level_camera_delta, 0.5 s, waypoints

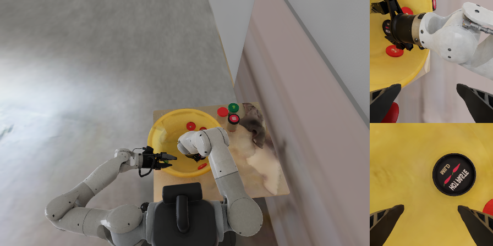R 9 1264 579, 10 98 20, 70 7 -71, 82. L -95 1049 442, 93 34 12, 34 -94 4, 81. Camera 1301, -2 84 55, 100 3 0

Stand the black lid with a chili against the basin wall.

R560485505505501483500 L500500500499501499501
